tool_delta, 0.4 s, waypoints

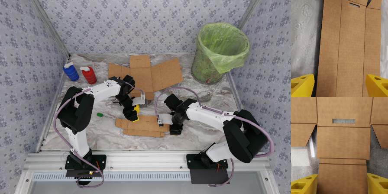R 142 830 291, -15 99 -1, 7 2 100, 52. L -52 800 349, 49 81 -33, 0 -38 -92, 61. Camera 853, -1 87 50, 100 1 0

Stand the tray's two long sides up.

R504504500498502499484 L500499500500500500499
